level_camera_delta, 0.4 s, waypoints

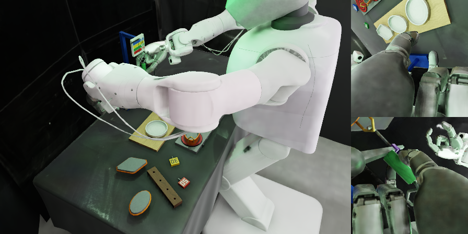R -146 641 992, -37 56 -75, 90 0 -44, 16, tips -41 -84 196, -40 -108 195, -24 -79 95, -4 -82 90, 15 -87 80. L -205 634 735, 42 90 11, -86 35 37, 32, tips -46 77 196, -45 117 196, -25 78 98, -4 80 93, 15 85 83. Camera 870, -1 68 73, 100 2 0

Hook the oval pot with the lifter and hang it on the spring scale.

R514499491500505500484t500500500i500500500 L500500500500500500503t500501500m500500500r500500500
